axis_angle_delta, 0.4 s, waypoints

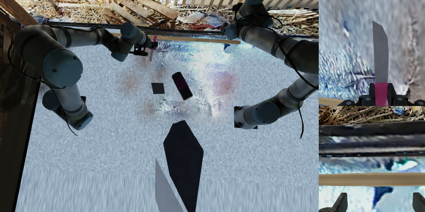R 527 -427 78, 0 0 -100, 0 -100 0, 87. L 412 70 67, 21 -33 -92, 18 94 -29, 20. Camera -162 -10 1109, 18 1 -98, 7 -100 0

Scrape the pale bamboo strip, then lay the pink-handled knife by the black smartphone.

right position: 0.0 0.0 0.0
left position: -20.2 5.4 -3.6; rotation: 0.95 0.15 -0.28 17.6; gripper: 0.0
